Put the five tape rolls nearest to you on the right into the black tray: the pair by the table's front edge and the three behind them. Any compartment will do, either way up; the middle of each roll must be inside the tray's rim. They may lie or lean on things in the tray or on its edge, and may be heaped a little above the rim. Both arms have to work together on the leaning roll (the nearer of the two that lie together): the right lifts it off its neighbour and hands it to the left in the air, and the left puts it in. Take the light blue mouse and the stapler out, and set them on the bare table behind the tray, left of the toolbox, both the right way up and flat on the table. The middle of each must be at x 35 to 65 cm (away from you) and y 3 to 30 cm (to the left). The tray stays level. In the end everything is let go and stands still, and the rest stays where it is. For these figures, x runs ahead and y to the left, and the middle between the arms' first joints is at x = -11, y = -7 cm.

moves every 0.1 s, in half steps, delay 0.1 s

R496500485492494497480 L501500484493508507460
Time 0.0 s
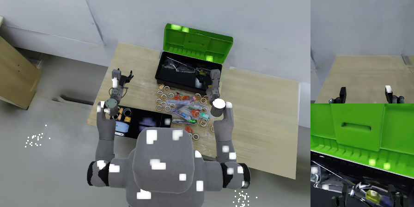C571 R572768393489529595599499512070e588759251 L456770396517527595598502482070e435764256

R493500470485490492480 L499498467486514512460
R493494458480484487486 L497494455481520517467
R490494452476482486500 L496494449479522519486
R490492452476482484500 L492492448478522521495
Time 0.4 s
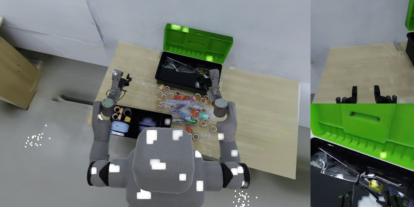C571 R570769385483544588597494522050e593757251 L457771388525542587594508468027e426761255

R488492451478480484500 L494494448478524521500
R488492451478480484500 L494494448478524521500
R491494452476480484500 L492494448476524521500
R490494452476480484500 L492496448476524521500
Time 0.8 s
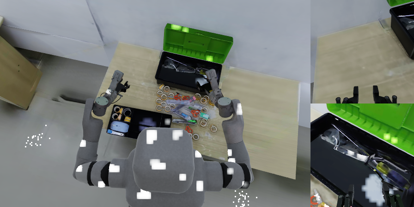C571 R567769374477561576592490537050e603752252 L456771376533560573586513451026e412753257

R493494454478480484500 L490496450478524521500
R491496452478480484500 L490500450478524521500
R493500452476482484500 L488500449478524523500
R497500453477482482500 L488502449478524523500
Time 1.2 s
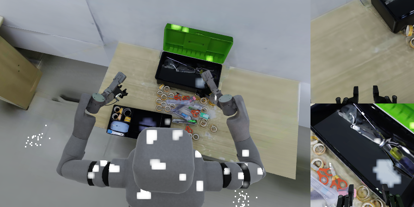C571 R563769364472575561586491551050e615741258 L454771365534576556574515434026e399741261

R508504449475480478500e603358553 L486502451478524521500
R516502452476480476500e579364553 L484504451476522521500e451412531
R517498460479480478500 L482504450476522522500e458412532
R512496465481482481500 L477504452478524523500
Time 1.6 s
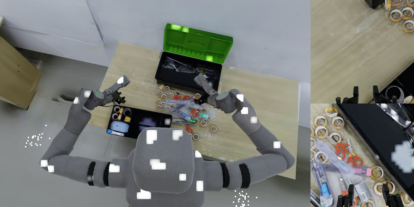C571 R562772352475588540576492565050e630719267 L452773354530588535559512420026e390726267

R506500462479482482500e518396552 L479504454478524521500
R507498467481482481500 L481506454478522521500
R509494471480482483500 L481506454478522521500
R503498466480482483500 L481506452478524521500
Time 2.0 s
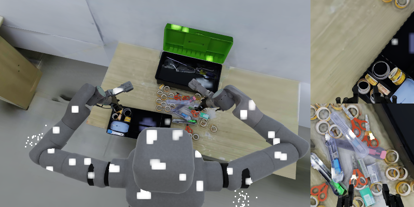C571 R562776341480596519566498575050e632701277 L449775343521597515544505410026e387714272

R501498468482480483500 L481506452481526519500e496452524
R496504459490476486500 L481508452490528515500e490454500
R498510451498474488500 L477508452498530512500
R494516450497480493500 L484506461501522508500
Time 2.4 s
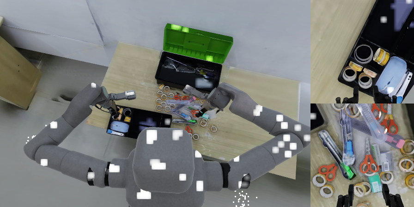C571 R561778332489599509553499585050e631690283 L445776334512599504524501403026e385707274

R495520444495478493500e497476506 L485508457499522508500
R496522439495476491500e494474509 L482512450499528508500
R496516449497478491500 L485510457497524506500
R494516450497478493500 L485510457497524508500e491474478
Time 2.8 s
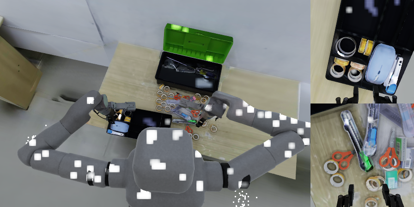C571 R561782321493600505540499592050e630687285 L442778326508600502507502400026e383703269

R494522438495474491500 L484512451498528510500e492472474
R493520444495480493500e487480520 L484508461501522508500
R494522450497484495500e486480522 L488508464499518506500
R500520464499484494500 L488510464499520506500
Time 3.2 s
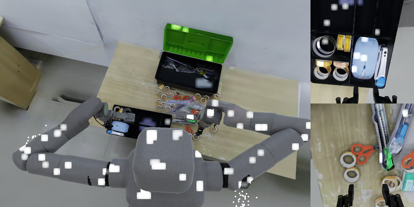C571 R560786311497600502527499596050e628686287 L439780318503600501491501400026e382699264

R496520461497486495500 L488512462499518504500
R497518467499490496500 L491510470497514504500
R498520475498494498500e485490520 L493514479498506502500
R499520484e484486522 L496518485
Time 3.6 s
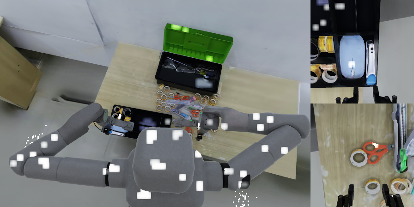C571 R559790304499600500520500598050e627685290 L438782313500600501481501402026e381698261

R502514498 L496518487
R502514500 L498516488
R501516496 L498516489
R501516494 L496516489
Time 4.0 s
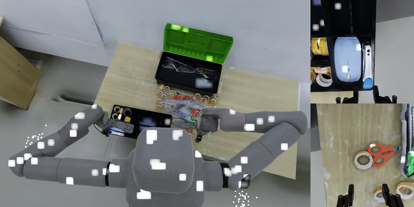C571 R559793304500600501519500598050e625685292 L437785311501600500481500402026e381697260

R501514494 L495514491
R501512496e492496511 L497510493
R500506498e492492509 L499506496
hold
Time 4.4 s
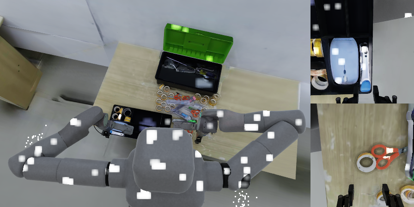C571 R559795303500600500519500598050e624685293 L437787310501600500481500402026e381697260

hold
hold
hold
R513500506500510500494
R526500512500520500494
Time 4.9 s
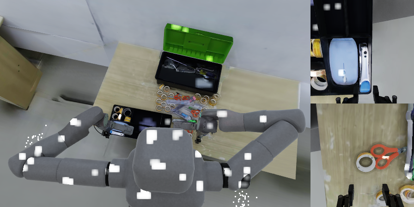C571 R560795303500600500521500598049e625685292 L437787310501600500481500402026e381697260

R537500520500526500495
R537500520500526500500
R530500515500524500500
R524500512500520500500
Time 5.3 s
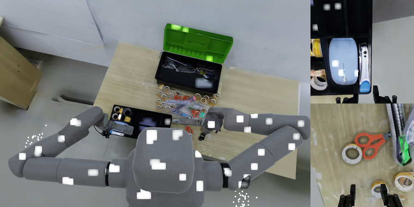C571 R566795307500600500537500593044e628685287 L437787310500600500481500402026e381697260

R520500511500516500500
R519500509500512500500
R515500508500510500500
R511500506500508500500
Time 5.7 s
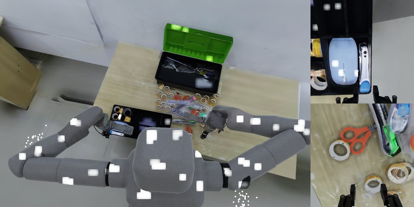C571 R570795308500600499545501589044e630685284 L437787310500600500481500402026e381697260

R511500508502510500500
R513500508502510500500
R513500506500510500500
R508500501
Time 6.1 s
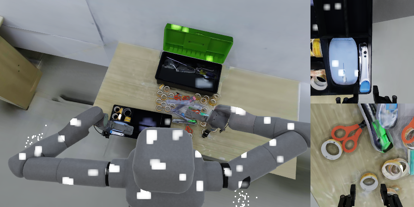C571 R572795310500600500551500586044e631685282 L437787310500600500481500402026e381697260

hold
hold
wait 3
R500518500 L497512504
R502534500 L497526506500502500500
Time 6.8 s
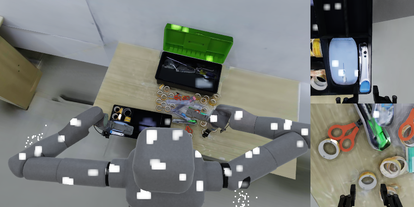C571 R572796310500600501552500585044e631686282 L436788310500600500481500402026e381698260

R502536498 L500528502
R501530496 L502524500
R498516498500498500476 L502516500
R501508496500498500476 L502512498
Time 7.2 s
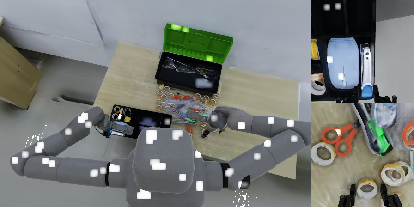C571 R573801310500600500552500585036e630687284 L436793311500600500480500402026e381699261

R498502498500498500484 L502508498500502500493
R498502498498500500488 L502506498500502500493
R498478498498500500488e508502485 L504506501500500500495
R500454498500500500488e515494472 L504504501
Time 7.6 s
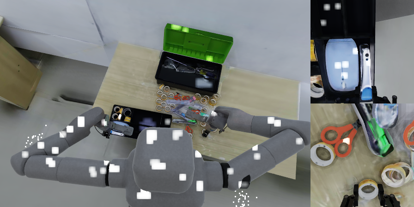C571 R573800310501600500552500586033e631687283 L436793311500600500480500402020e382699262

R496436499 L502500500500500500488
R496428501 L502500498500502500488
R497454508 L502500498500502500490
R497482508 L502500498500500500490
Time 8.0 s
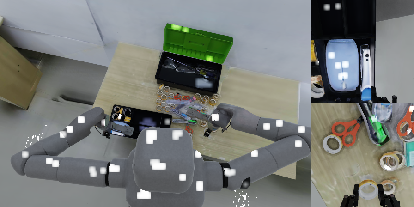C571 R573789310500600500552500585033e633685278 L436794311500600500480500402018e382699262

R500496502 L500500498500500500490
L502494502
L501486504
Re494488509 L503468507
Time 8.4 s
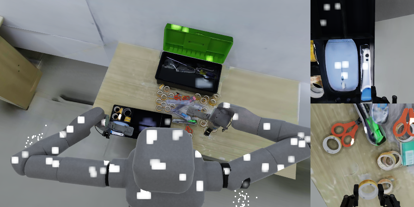C571 R573788310500600500552500585033e633684278 L436793311500600500480500402018e381699261

Re494486509 L505458507
R497498504 L503464507
R497498504 L503470509
L502474511
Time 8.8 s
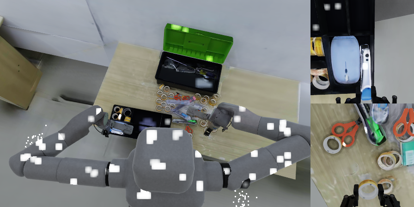C571 R573788310500600500552500585033e633683278 L436786311500600500480500402018e381698261

L504476513
L505480509
L505482507
L505482507
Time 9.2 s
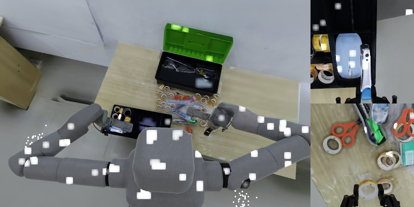C571 R573788310500600500552500585033e633683278 L436783313500600500480500402018e381697261

L505482509
L505484509
L505490505
L504494503
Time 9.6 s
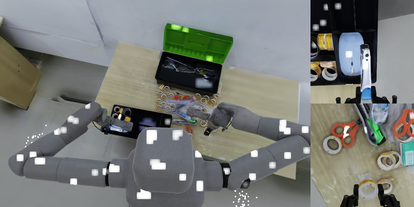C571 R573788310500600500552500586033e632683279 L436780314500600500480500402018e381697261

L504496501
L504498503
L502498500
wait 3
L504498501
hold
hold
R470498507500494500490 L500498528
R441496515500488500490 L497500556
R449498514500488500490 L496500552
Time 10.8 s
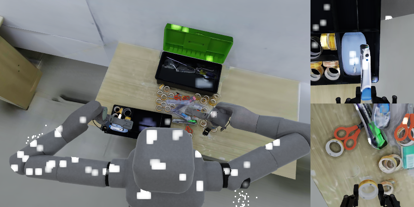C571 R567788311500600500549500587033e630682283 L436780319500600500479500402018e382698264

R449500512500488500490 L498500550
R441500515500488500490 L497500558
R426498519500486500490e430476580 L495498572
R454500511500492498490e446470556 L496498548
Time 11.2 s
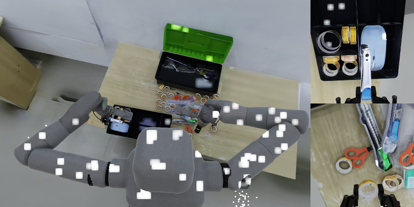C571 R555788313498600499543502590033e621681295 L436780330500600500479500402018e384700272

R459496518503488496490 L497498546
R444496519500488498490 L495500558
R425494522500486500490 L493500572
R453498513500490500490e443478537 L497500546
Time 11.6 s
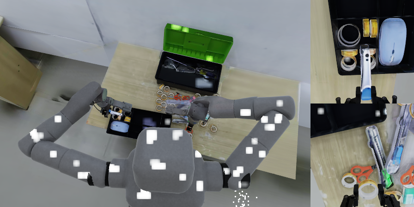C571 R544786317500600500535500594033e610677306 L434780341500600500479500402018e387699279

R454498511500490500490e440472533 L497500544
R445496517500488498490 L495502556
R427494523502486500490 L493500570
R453498513502492500490 L497500544e519478535
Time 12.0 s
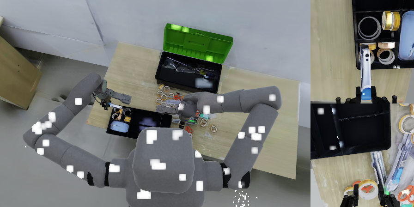C571 R533786320500600500528500596033e598674313 L433780351500600500479500402018e390699287

R452500509500492500490e438480520 L497500544e521476536
R439498513498488500490e422476522 L490498559
R427494523502484498490 L493498572
R455496517502492498490 L497500544
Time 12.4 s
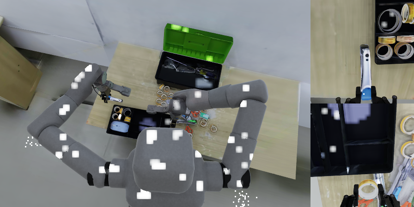C571 R522785323500600500521500598033e586672317 L432780362500600500479500402018e395696295

R468516509 L499508544e528484537
R471534505500498500490e453510513 L496516560e541484547
R467540503e449516512 L489514567
R484540501 L493534543
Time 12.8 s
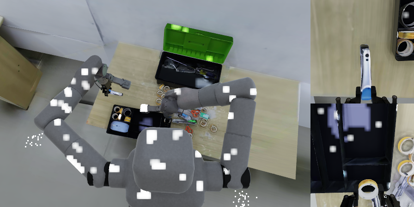C571 R516790324500600501519499598033e578674319 L432782373500600500479500402018e401695302

R496544501 L497560522
R503540496 L499556504e521508520
R501534496 L500540498e516498515
R498518498498500500514 L496520501
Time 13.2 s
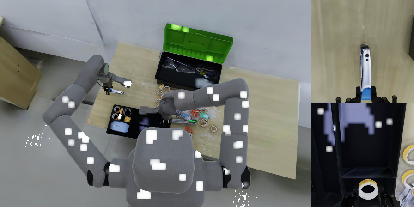C571 R515797325500600501519499598033e575678320 L432792375500600500480500402018e406697306

R500508498498500500511e508518501 L496514501
R500472498500500500508e517494497 L500510500498500500518
R500442498 L500506498498500500518
R524440500 L500488498500500500514
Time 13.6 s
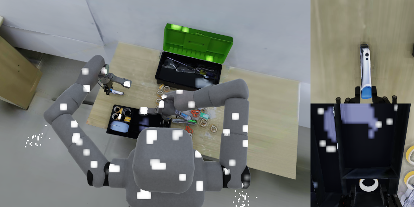C571 R515793324500600499518501598043e577678320 L432793376500600500480500402031e407696307

R553456500502498500500 L500474498e500470500
R559470495500496500500 L498470502e502466502
R564484494500496500507e548466477 L499472484502500502506
R572494493500498500507e552474476 L511476459500500502506
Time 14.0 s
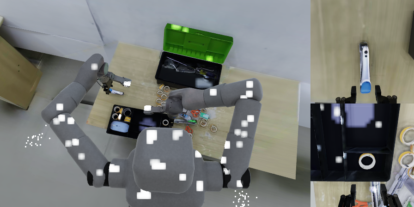C571 R525786323499600500515500599045e586671316 L432788374500600500480500402036e405692306

R578498492500498498505 L513476447
R552498494 L508484465
R550498492500498500500 L509494459
R562498492500496502500 L511500443e476478472
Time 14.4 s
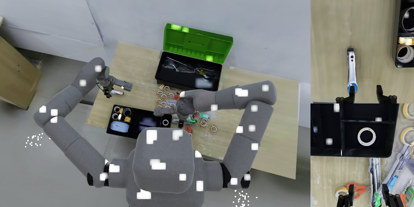C571 R537786322500600501512499599049e596668312 L434785366500600500480500402039e400689301

R577500488498498500500e579508460 L515500432e475476468
R552498494e564518470 L507498455
R547502487498500502500 L510500453
R559502487 L513500441
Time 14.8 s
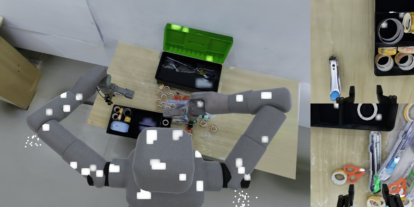C571 R549786320500600500509500600049e607668305 L437785355500600500480500402039e396687296

R577500486500498500500e572508443 L517502430
R552498494e562522453 L511500455
R548502490498502502500 L512500453
R559502487498498502500 L513500443
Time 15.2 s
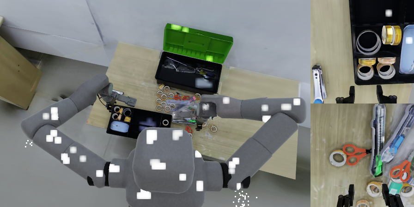C571 R561787318500600500506500600049e618670296 L440785344500600500480500402039e393687291

R575500488500498500500e560510431 L517502430
R550498494e552522441 L512502453
R546502491499502504500 L512502453
R555504488 L513500447
